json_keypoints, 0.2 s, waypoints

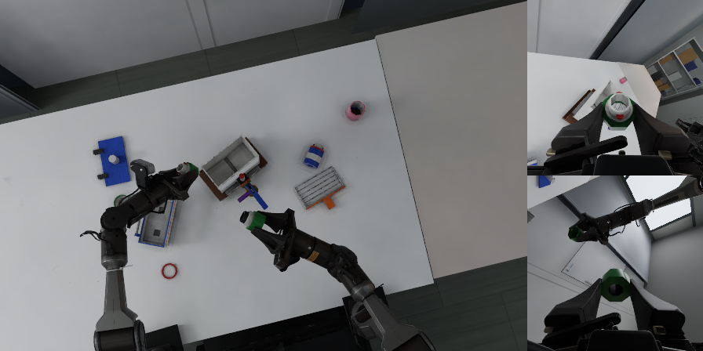R 295 -63 360, 59 76 28, -70 30 65, 45. L 468 83 270, 43 -81 -40, -48 -58 66, 45. Camera 237 -64 1499, 15 -3 -99, -22 -98 0
{"right": {"points": [224.9, -154.1, 326.2, 317.9, -72.5, 338.9, 272.6, -53.1, 380.8]}, "left": {"points": [416.6, 180.4, 318.0, 452.3, 64.3, 291.8, 483.1, 101.4, 248.8]}}

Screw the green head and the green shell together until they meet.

{"right": {"points": [224.4, -153.9, 326.6, 302.1, -65.9, 353.6, 288.1, -59.8, 366.5]}, "left": {"points": [350.8, 150.5, 390.7, 391.4, 35.2, 376.4, 404.7, 58.7, 329.1]}}
